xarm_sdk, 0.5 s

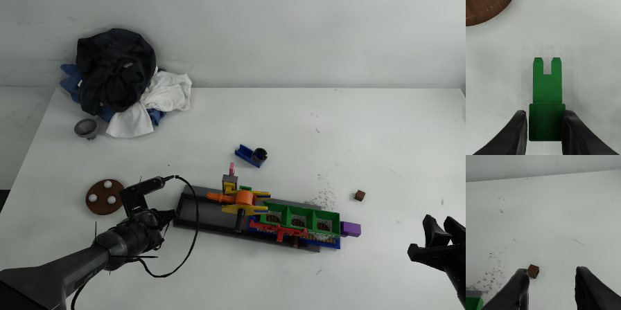R 234 -324 261, 90 -11 -42, -12 -99 1, 26. L 332 235 46, 45 24 -86, 42 -91 -4, 21. Camera 18 25 774, 57 0 -82, 0 -100 0
right.set_servo_cartesian([233.7, -323.8, 260.8, 178.5, -65.0, -5.4])
right.set_gripper_position(217)
left.set_servo_cartesian([332.4, 234.7, 45.9, -177.7, -30.6, 23.8])
left.set_gripper_position(179)

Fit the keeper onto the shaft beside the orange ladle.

right.set_servo_cartesian([233.7, -323.8, 261.1, 178.5, -65.0, -5.3])
right.set_gripper_position(215)
left.set_servo_cartesian([344.9, 205.1, 81.5, -160.4, -31.2, -13.2])
left.set_gripper_position(88)
